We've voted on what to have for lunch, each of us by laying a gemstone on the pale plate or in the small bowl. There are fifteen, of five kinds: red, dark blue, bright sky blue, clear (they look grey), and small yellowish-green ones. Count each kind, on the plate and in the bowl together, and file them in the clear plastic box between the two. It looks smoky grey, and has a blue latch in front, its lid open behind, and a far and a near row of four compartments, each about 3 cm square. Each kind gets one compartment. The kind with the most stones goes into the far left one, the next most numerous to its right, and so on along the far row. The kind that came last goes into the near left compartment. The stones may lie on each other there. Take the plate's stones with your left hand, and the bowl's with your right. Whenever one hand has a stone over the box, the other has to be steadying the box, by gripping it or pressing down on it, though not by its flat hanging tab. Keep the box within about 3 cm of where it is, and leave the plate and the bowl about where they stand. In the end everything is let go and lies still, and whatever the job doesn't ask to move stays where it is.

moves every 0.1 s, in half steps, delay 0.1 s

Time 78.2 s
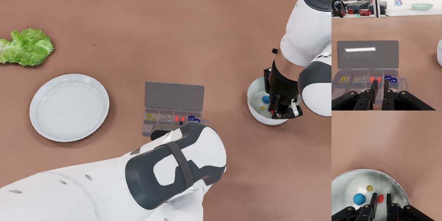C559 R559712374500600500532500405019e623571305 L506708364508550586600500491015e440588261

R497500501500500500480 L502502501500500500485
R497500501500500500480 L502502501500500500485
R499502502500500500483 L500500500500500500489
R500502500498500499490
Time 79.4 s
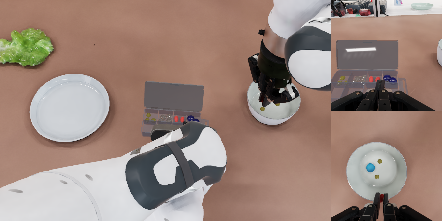C559 R544695370499600493564495423010e620569303 L506708364508550586600500490001e440588261

R379512492484416511490
R377512497486414513490
R381516503493428512490
R383518509496440509490
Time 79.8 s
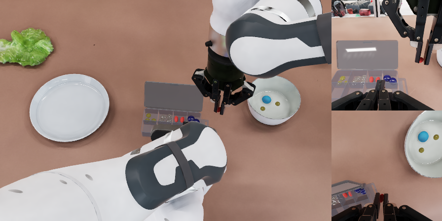C559 R519699367498598482596497473010e610585312 L506708364508550586600500490001e440588261

R408524511499466506490
R431530509499488502490
R467528512
R484524506
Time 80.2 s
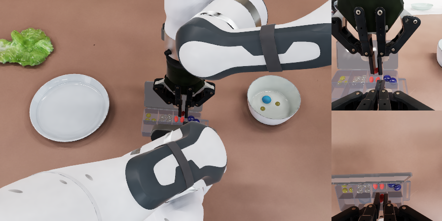C559 R504705369498598482599500489010e598599314 L506708364508550586600500490001e440588261

R498510504
Le504504491
Le504504491
hold
